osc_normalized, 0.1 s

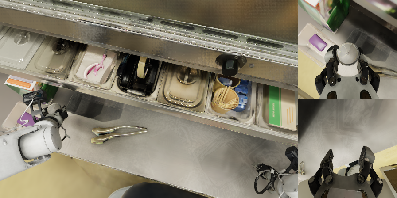R 338 -368 97, 32 -2 -95, -57 -80 -17, 84. L 359 463 132, 60 41 -69, 57 -82 1, 51. Camera 182 27 864, 41 11 -91, 26 -97 0

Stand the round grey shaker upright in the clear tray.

[0.000, 0.000, 0.000, 0.000, 0.000, 0.000, -0.40, -0.038, 0.073, 0.005, 0.023, -0.013, 0.102, 0.83]
